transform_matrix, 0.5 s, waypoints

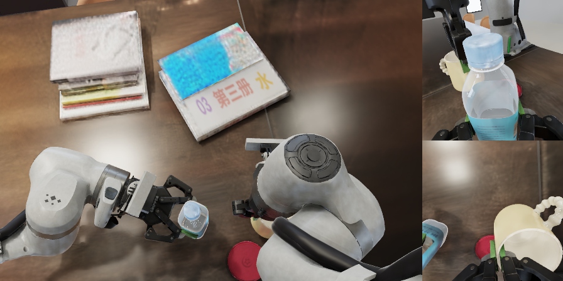R 249 -82 110, 0 8 -100, -5 -100 -8, 6. L 252 46 104, -43 -87 -26, -90 44 0, 57. Camera 115 36 848, 39 -5 -92, -13 -99 0
right matrix: 0.999 -0.048 0.005 0.249 -0.048 -0.996 0.076 -0.082 0.001 -0.076 -0.997 0.110; gripper: 0.006
left matrix: -0.113 -0.898 -0.425 0.252 -0.232 0.440 -0.867 0.046 0.966 0.001 -0.258 0.104; gripper: 0.057

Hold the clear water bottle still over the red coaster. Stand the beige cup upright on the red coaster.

right matrix: 0.910 -0.412 0.036 0.227 -0.414 -0.908 0.068 -0.056 0.005 -0.077 -0.997 0.111; gripper: 0.000
left matrix: -0.121 -0.888 -0.444 0.222 -0.233 0.460 -0.856 0.050 0.965 0.000 -0.263 0.103; gripper: 0.017
